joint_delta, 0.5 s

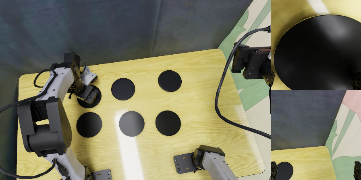R joints -22 62 97 -64 -6 -12, 260 -315 439, 85 -23 -48, -20 -97 12, 92. L joints -4 119 81 -54 1 33, 365 206 15, -5 -1 -100, -60 -80 4, 94. Camera 67 22 824, 33 -6 -94, -18 -98 0

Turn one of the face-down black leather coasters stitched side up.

R500500500499500500501 L487497472545494488479
